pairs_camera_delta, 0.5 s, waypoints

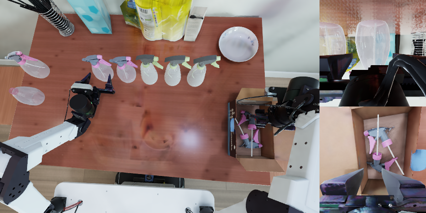R 387 62 565, 21 28 93, -97 -9 25, 39. L -267 -137 693, 11 -90 41, -99 -10 4, 87. Camera 713, -6 -19 -98

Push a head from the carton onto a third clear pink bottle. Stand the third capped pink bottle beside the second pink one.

R: grip=-1 | L: position x=-41 y=+39 z=-20 rotation rx=-0.6 ry=-0.2 rz=-3.2 grip=+1
